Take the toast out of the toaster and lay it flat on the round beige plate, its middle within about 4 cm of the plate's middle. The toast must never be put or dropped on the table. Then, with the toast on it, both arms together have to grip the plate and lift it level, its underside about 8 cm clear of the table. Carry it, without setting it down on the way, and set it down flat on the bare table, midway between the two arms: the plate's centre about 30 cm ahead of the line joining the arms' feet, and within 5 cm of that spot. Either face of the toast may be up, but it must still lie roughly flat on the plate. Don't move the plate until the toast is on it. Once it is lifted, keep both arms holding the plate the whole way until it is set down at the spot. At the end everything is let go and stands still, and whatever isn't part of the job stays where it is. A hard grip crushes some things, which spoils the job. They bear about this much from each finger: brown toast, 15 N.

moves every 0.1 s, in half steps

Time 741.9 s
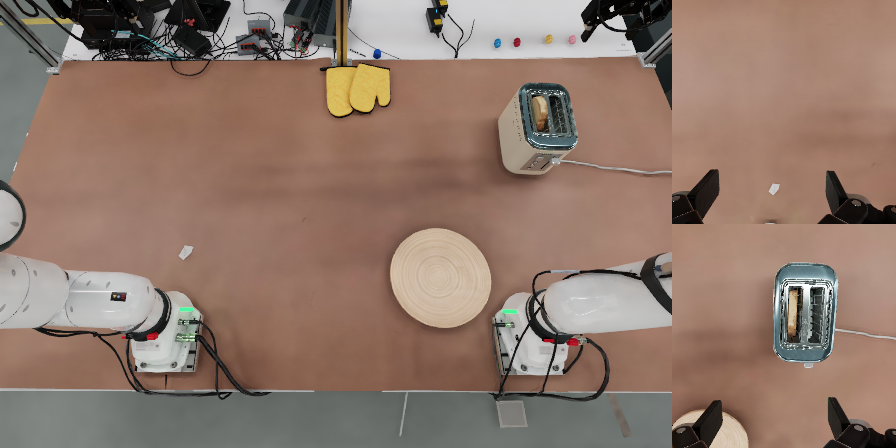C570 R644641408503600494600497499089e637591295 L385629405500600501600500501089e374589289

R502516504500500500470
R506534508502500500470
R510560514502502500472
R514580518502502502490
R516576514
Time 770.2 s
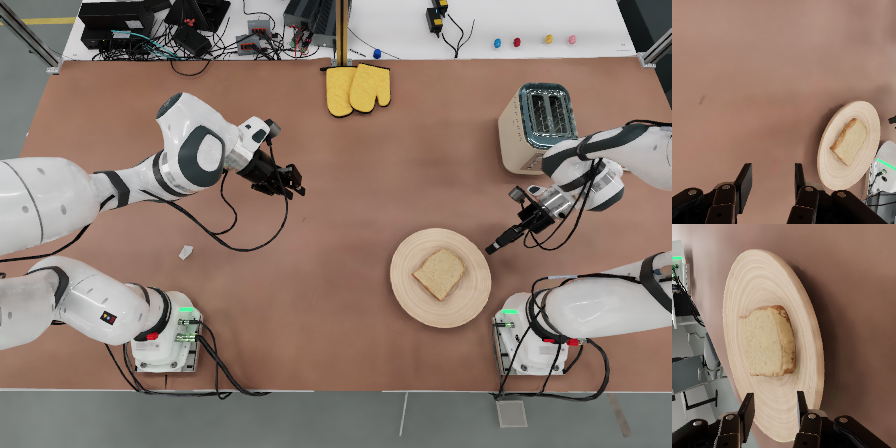C570 R608736316433557453551582526040e639591296 L475697343557582488582443497040e376588267

R518500504 L552548468498502490500
R518502504498504502500 L554550468498502490500
R518502506 L558550468498500488500
R518502504498502504500 L566554464500500486500
R516502504 L554546470500500490500
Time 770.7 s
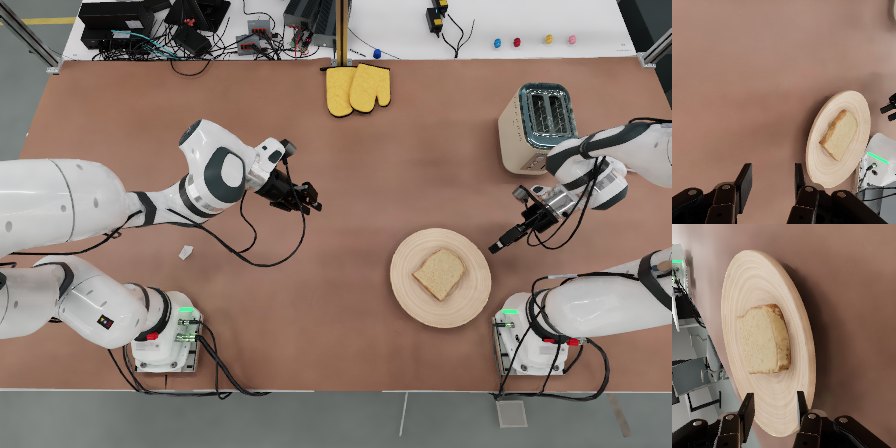C570 R610737317432557453552582524040e639592298 L485706336562577486578437497040e380588274

R514504504498502504500 L558548468498500490500
R516506504 L564546470498500488500
R516508504498500504500 L574550468498500486500
R514506504 L562544476500500490500
R512506504 L564548474498500490500
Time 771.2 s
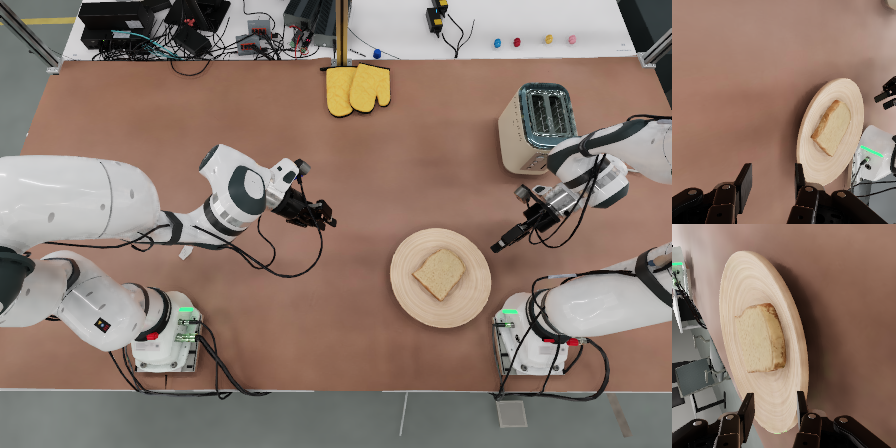C570 R612738317432556453552582521040e639593301 L495714328567572484573432497040e387589281

R512508504500500506500 L568550474498500488500
R512508502500500506500 L574554468498500486500
R510508502502500506500 L560546476500498490500
R508508504502500506500 L562550474500498492500
R506508504502502506500 L566550472500498490500
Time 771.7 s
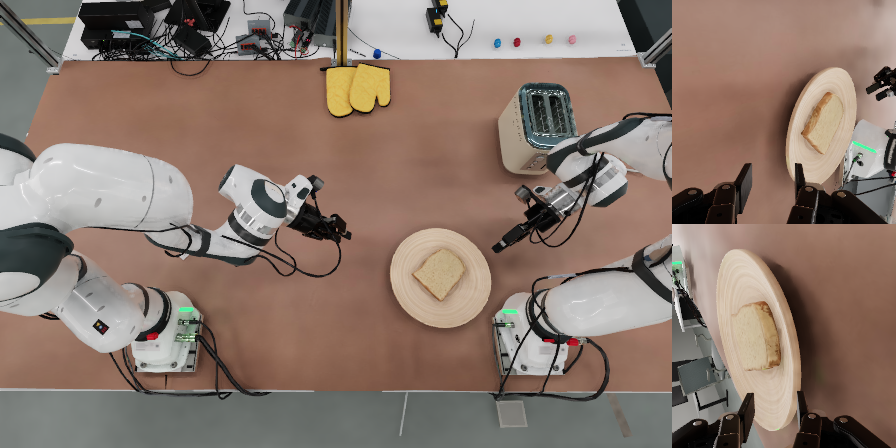C570 R614739317432555452552583520040e639594305 L505721322573567483567426498040e396592290

R506508506502502506500 L574554466500500488500
R504506506502502506500 L560548472500500492500
R502506506502502506500 L562552472498500492500
R502508506502502506500 L564554470498498492500
R500508506502502506500 L572558466498498490500
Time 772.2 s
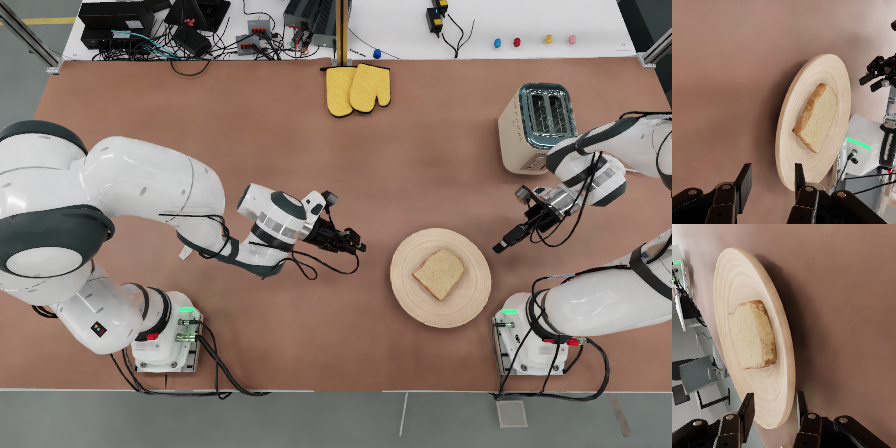C570 R615741317432554451552583519040e639595307 L516729315577561482562421498040e405598298

R500506506504502508500 L560548470498500492500
R498506508504504508500 L560548472498500492500
R498506508504504508500 L556544478498498490500
R496506510504504506500 L554540480500498490500
R496506510504504506500 L548536480500498490500
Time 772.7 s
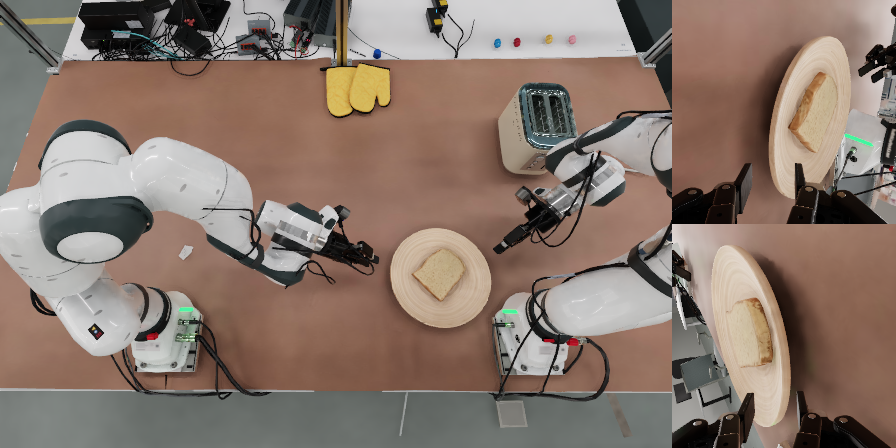C570 R616742317432553450552584519040e638596309 L526737308580557480558418499040e414605304

R494504510504504506500 L540530484500498492500
R494504510504504506500 L534526488500498494500
R492504510504504508500 L528520492
R492504510504506508500 L524516494500498494500
R492504510504506508500 L522514494
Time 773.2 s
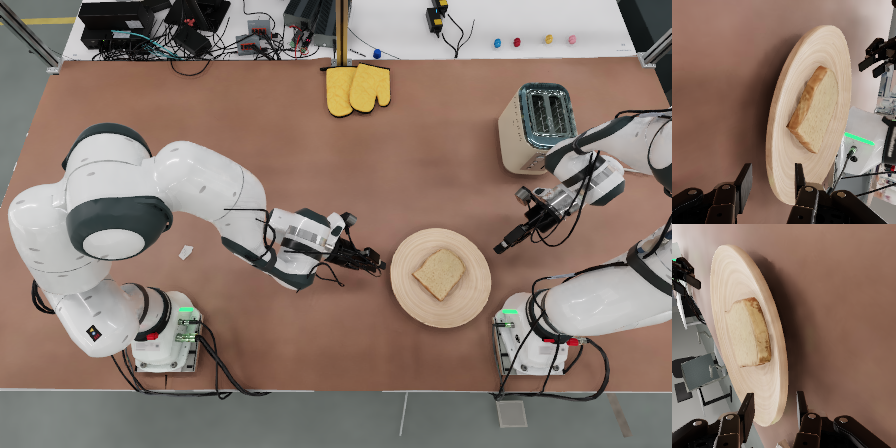C570 R616742317432553450552584518040e638597311 L530741305581555480555417499040e418609306

R492504510504506506500 L520516494
R492502510506506506500 L520516494500498496500
R490502510506506506500 L520516494
R492502508504504506500 L516512498
R494502504 L512510500
